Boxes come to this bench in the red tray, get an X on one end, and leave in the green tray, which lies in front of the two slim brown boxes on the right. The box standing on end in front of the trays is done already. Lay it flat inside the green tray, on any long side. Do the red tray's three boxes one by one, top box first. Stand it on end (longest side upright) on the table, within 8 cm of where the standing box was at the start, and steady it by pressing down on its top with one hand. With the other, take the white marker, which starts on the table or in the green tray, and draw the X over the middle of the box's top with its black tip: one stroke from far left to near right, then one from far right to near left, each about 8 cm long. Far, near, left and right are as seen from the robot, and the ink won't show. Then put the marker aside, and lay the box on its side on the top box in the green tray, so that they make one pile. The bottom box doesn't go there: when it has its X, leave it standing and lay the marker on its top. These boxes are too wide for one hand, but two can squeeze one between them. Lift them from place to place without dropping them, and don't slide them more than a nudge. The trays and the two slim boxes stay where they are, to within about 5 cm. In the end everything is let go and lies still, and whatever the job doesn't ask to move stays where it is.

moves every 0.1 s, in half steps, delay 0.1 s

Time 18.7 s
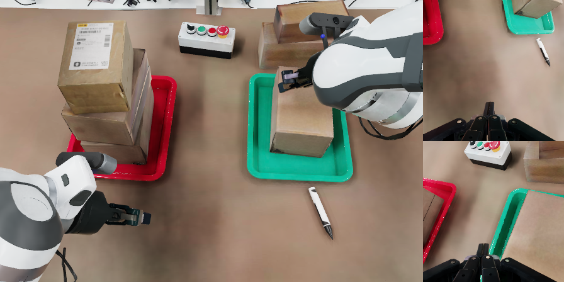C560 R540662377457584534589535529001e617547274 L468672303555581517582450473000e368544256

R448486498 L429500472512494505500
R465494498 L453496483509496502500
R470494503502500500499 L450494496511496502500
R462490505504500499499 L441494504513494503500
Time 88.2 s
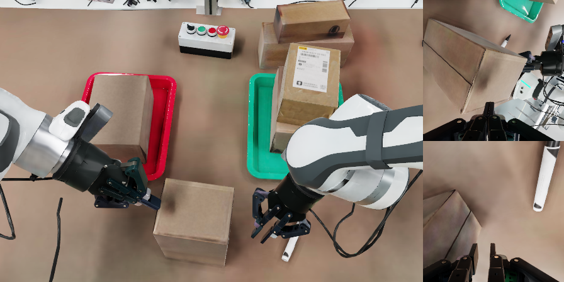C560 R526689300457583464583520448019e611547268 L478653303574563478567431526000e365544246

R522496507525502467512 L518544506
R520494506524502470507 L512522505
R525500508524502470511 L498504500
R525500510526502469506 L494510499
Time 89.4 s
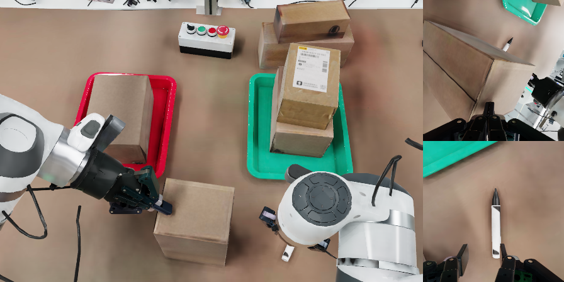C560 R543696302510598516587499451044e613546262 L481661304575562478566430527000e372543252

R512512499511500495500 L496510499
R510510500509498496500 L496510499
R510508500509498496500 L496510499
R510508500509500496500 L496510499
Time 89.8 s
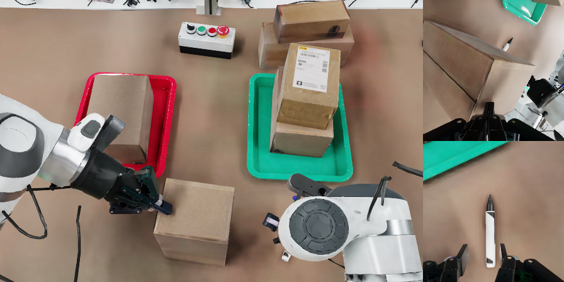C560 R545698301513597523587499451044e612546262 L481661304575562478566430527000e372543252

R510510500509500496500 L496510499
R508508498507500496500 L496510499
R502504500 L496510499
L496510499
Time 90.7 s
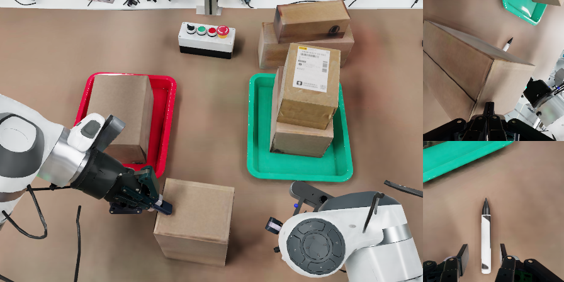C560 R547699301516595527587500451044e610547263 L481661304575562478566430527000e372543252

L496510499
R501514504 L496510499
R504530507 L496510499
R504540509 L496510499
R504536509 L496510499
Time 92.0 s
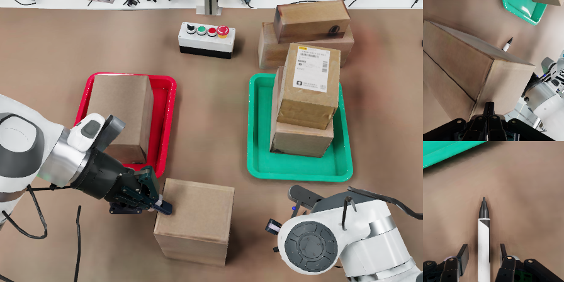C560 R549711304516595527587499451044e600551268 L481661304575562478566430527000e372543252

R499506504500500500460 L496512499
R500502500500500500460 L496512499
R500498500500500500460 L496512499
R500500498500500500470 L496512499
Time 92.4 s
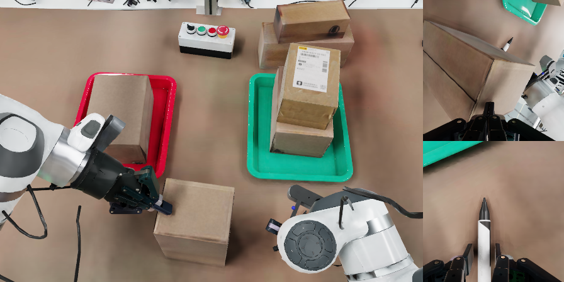C560 R549712305516595527587499451026e599552269 L481661304575562478566430527000e372543252

R500500498500500500479 L496510499
R500500500500500500484 L496510501
R500500500500500500484 L496512501
R500500500500500500484 L496512499
L496512499
L496510499
L496510499
L496512499
L496512499
L496510499
L496510499
L496510499
L496510499
L496512499
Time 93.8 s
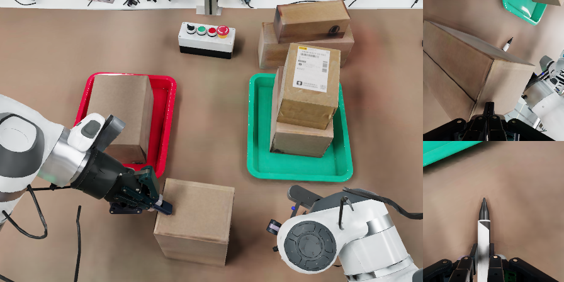C560 R549712305516595527587499451016e600551268 L481661304575562478566430527000e372543252

L496512499
L496510499
R500480500 L496512499
R500460500 L496510499
R494428501498500500490 L496510499
R486412501496500499490 L496510499
R476426504485498506490 L496512499
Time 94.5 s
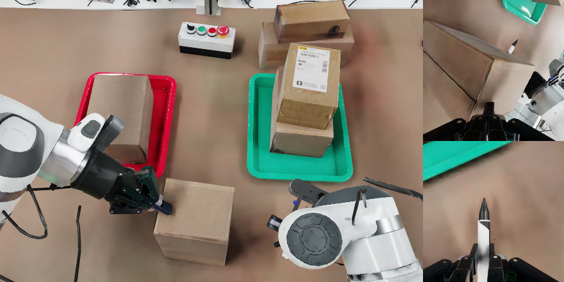C560 R547700305515595526587500451016e608548265 L481661304575562478566430527000e372543252

R472446503474494512490 L496512499
R465456506467494518490 L496510499
R455444509467494518490 L496510499
R446432507467492516490 L496510499
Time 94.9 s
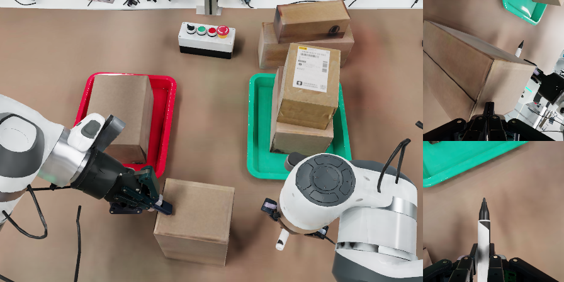C560 R539689306503600507589501455016e616545262 L481661304575562478566430527000e372543252

R447432509467492516490 L496512499
R447430513468492520490 L496512499
R447426513468494520490 L496512499
R450420514468492522490 L496510499
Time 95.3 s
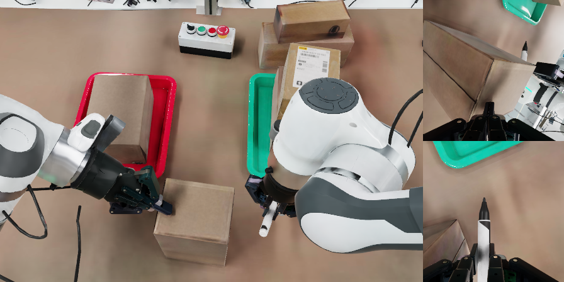C560 R528674309489598484591503459016e618545263 L481661304575562478566430527000e372543252

R449416520471492523490 L496510499
R453410526474492527490 L496510499
R455406527478490528490 L496510499
R448408515478488528490 L496512499
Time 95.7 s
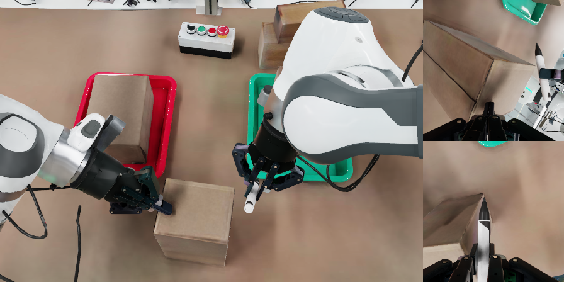C560 R517655314472590465592514463016e618545265 L481661304575562478566430527000e372543252

R443418503478488528490 L496512499
R432438483475488526490 L496510499
R428448472473488525490 L496510501
R431464463474488521490 L496510499
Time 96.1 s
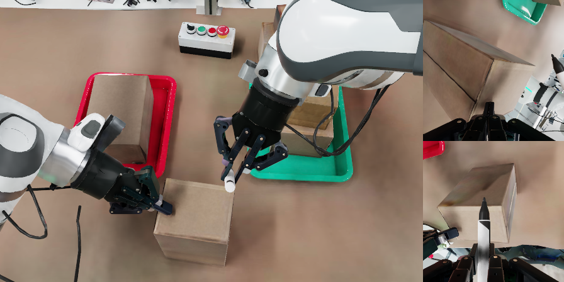C560 R504641311460575448591526467016e614547269 L481661304575562478566430527000e372543252

R440476465478490518490 L496512499
R463488474484494512490 L496512499
R469500481490498509490 L496512499
R470508487495498505490 L496510499
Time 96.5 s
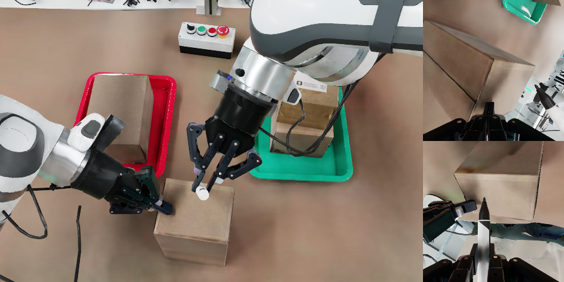C560 R495638305455564438589531468016e607550272 L481661304575562478566430527000e372543252

R468512485495498503490 L496512499
R473510490 L496512501
R486502495 L496510501
R493504498 L496510499
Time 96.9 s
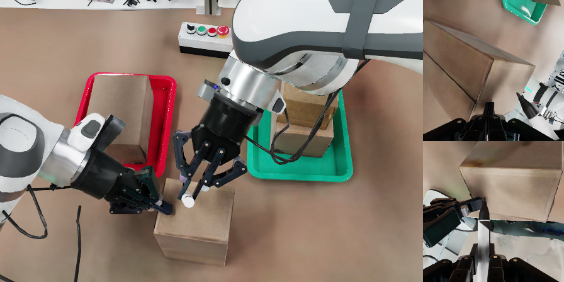C560 R490640303455562436589532468016e604551273 L481661304575562478566430527000e372543252

R494508499 L496510499
R489514498 L496512499
R489512498 L496512499
R490510500 L496512499
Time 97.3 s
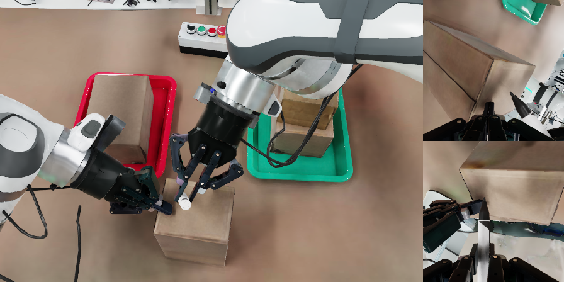C560 R488642302455562436589532468016e602552274 L481661304575562478566430527000e372543252

R492510500 L496510499
R494508499 L496510499
R496502499 L496510499
L496512499
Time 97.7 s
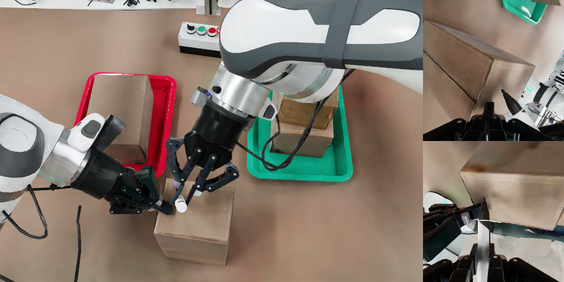C560 R487644302455562436589532468016e601553274 L481661304575562478566430527000e372543252

L496512499
L496510499
L496510499
L496512499
L496512499
L496510499
R502506500 L496510499
R502512500 L496512499
R500516500 L496512499
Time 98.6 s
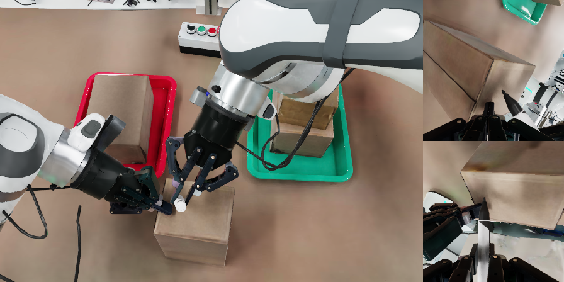C560 R487644302455562436589531468016e601553274 L481661304575562478566430527000e372543252

R499514502 L496510499
R498512500 L496510499
R500500500 L496510499
L496510501
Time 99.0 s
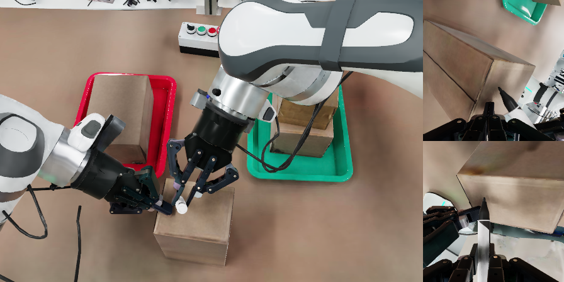C560 R487646302455562436589532468016e600553275 L481661304575562478566430527000e372543252

L496510501
L496510501
R505502497 L496512499
R508502492500498500490 L496512499
R517502484 L496512501
R522504478 L496512501
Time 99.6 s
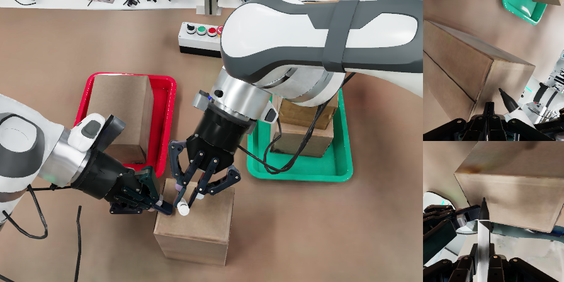C560 R488646301455562435590532469016e602552274 L481661304575562478566430527000e372543252

R530504470 L496510501
R530504470 L494510499
R530504470 L494510499
R530504470 L494510499
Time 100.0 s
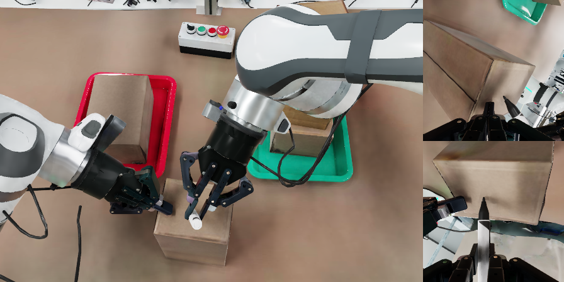C560 R494646295456562435590532469016e607549271 L481661304575562478566430527000e372543252

R530504470 L494510499
R528504471 L496510499
R523504476 L496510499
R520504479 L494510499
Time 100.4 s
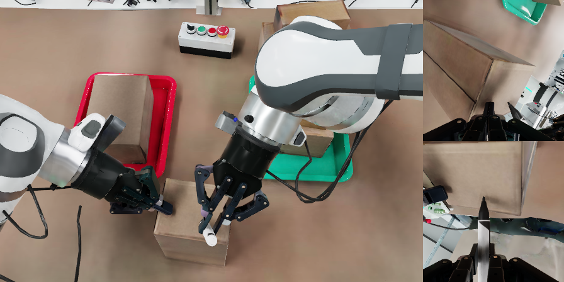C560 R500646289456562435590532469016e612547267 L481661304575562478566430527000e372543252

R513504487 L494510501
R508502492 L494510499
R503494497 L496510499
R501486498 L496510499
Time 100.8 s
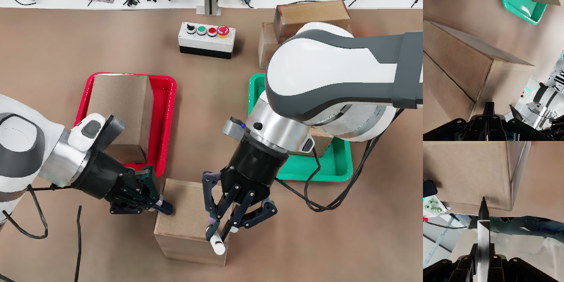C560 R502646288456562435590532469016e615546266 L481661304575562478566430527000e372543252

R499470506 L496510499
R499462515 L496510499
R498472544 L496510499
R499490566 L496510499
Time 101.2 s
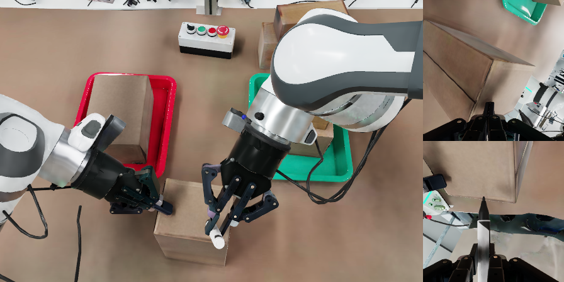C560 R502639291455562436589532469016e615546266 L481661304575562478566430527000e372543252

R500502560 L496510499
R497514540 L496510499
R496524528 L496510499
R498532519 L496510499
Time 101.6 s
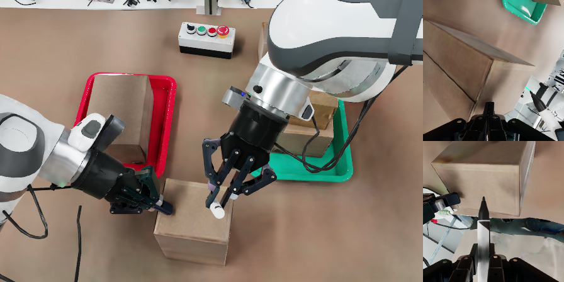C560 R502641300455562435590532469016e612548270 L481661304575562478566430527000e372543252

R498530509 L496510499
R497514497 L494510499
R496508499 L494510499
R493506498 L496512499
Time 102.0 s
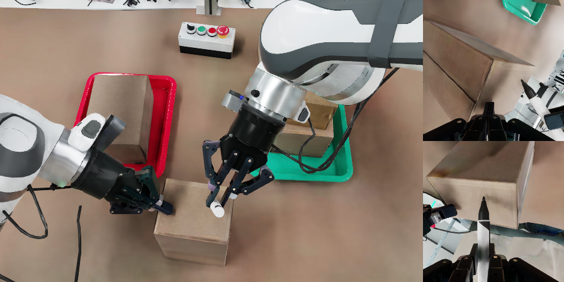C560 R502646302456562435590531469016e609549272 L481661304575562478566430527000e372543252

R490504492 L496512499
R479504480 L496510499
R473504474 L494510499
R468504469 L494512499
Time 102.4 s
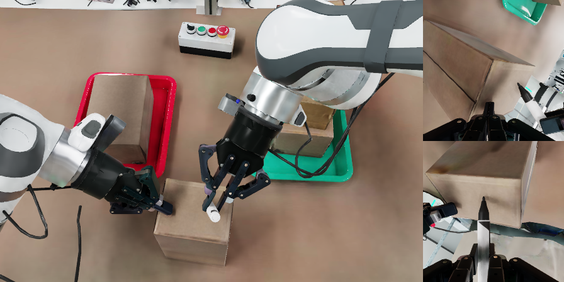C560 R498646298456562435590532469016e608549271 L481661304575562478566430527000e372543252

R468504469 L494512499
R467504467 L496512499
R465506467 L496510499
R468504469 L496512499
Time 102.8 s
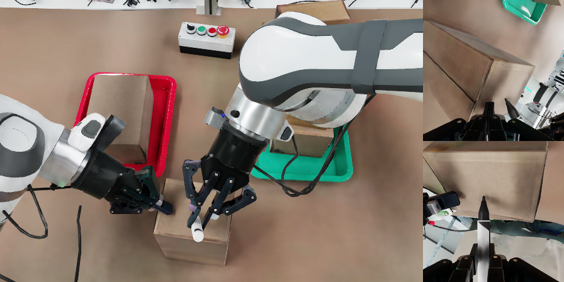C560 R492647291456562435590532469016e606549270 L481661304575562478566430527000e372543252

R468504471 L496512499
R471504474 L496512499
R474504477 L494512499
R482502486 L494512499
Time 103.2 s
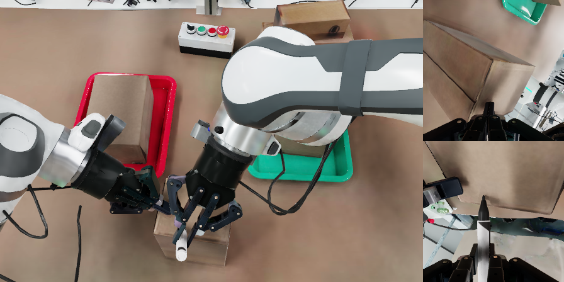C560 R487647286456562435590532469016e605550269 L482661304575562478566430527000e372543252

R488502493 L494512499
R494494499 L496512499
R496486501 L496512499
R506458501 L496512499
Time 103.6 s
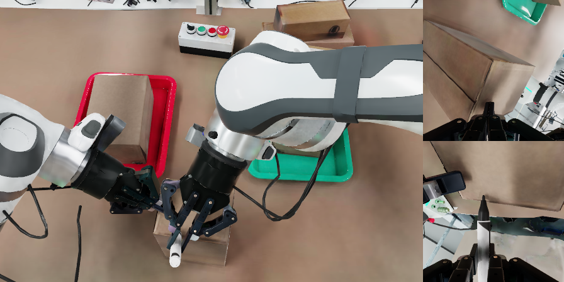C560 R486646285455562436589532469016e606549268 L481661304575562478566430527000e372543252

R516434498 L496512499
R515450501 L496512499
R508486500 L494512499
R500516500 L496512499
